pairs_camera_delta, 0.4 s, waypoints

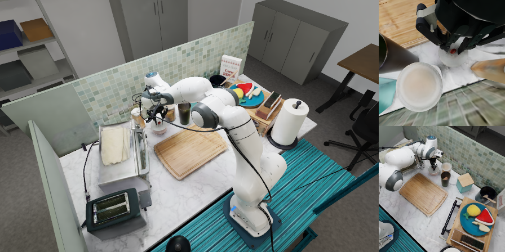R -204 -21 1370, 0 65 76, -96 21 -17, 36. Camera 1100, 0 -65 -76

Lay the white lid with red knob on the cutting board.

position x=-1 y=-2 z=-3 rotation rx=-0.1 ry=+0.0 rz=+0.0 grip=-36
